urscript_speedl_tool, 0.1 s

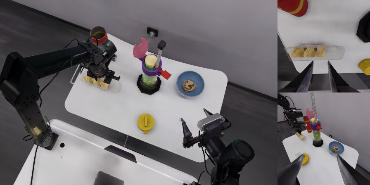R 196 670 122, -37 34 86, 92 0 39, 87. L -160 821 322, 0 100 0, 93 -1 -36, 37. Camera 912, 0 95 30, 100 0 0

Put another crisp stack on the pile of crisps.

speedl(in_tool([0.000, 0.000, 0.000, 0.00, 0.00, 0.00]), a=5) # right
rq_move(0) # right
speedl(in_tool([0.001, 0.000, 0.066, 0.00, 0.00, 0.00]), a=5) # left
rq_move(146) # left
